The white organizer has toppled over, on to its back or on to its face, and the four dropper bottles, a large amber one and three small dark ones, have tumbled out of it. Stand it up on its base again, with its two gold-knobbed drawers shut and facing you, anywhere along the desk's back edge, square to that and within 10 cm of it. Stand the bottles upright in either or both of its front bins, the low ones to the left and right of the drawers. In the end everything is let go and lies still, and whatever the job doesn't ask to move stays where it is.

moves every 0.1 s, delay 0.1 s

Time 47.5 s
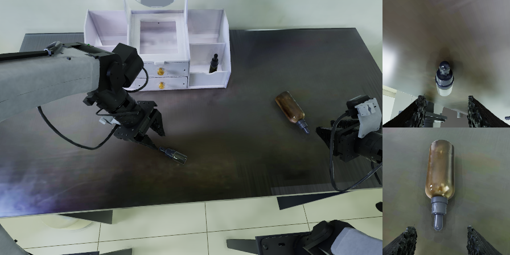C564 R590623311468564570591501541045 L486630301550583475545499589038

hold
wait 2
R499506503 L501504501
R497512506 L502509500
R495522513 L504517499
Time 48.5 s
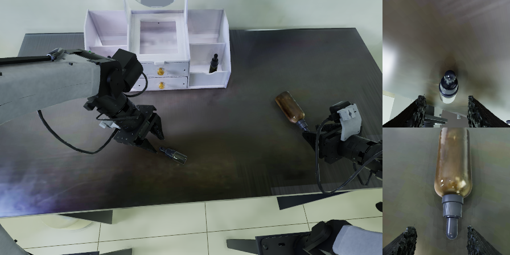C564 R585633313464564567590506543045 L486633300551583476544499590038

R507514522504504495500 L508528501
R509507518503504495500 L508523499
R508505514502503496500 L507519499
R507503511502503496500 L506517498
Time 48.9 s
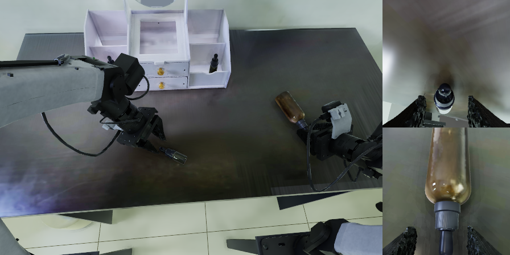C564 R585636316466563569591503542045 L487636301551583477543498590038

R505503509501502497500 L505517497
R505504508500502497500 L505517497
R504505507500502498500 L505517497
R504504506 L503514497
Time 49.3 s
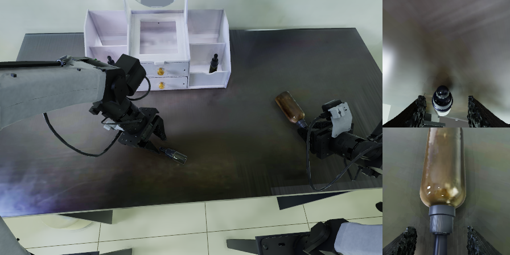C564 R586637317467564570591502542045 L487638301551583477544498590038

R504501505 L501508499
R503499503 L500503501
R501499502
hold
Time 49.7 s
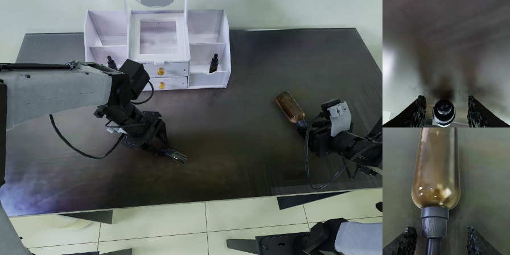C564 R587637318469564571592500540045 L488640301551583476544499590038

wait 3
R497500501
R495499502
R495499501
R497500500
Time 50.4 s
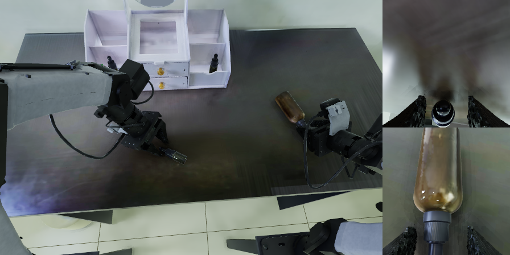C564 R585637319468564570591501541045 L488640301551583476544499590038

R499500499500501500460 L499500499500499500461
R499500498500501499460 L499500499500499500461
R499500498500500499475 L499500499500499500483
R499500498500500500478 L499500500500500500490
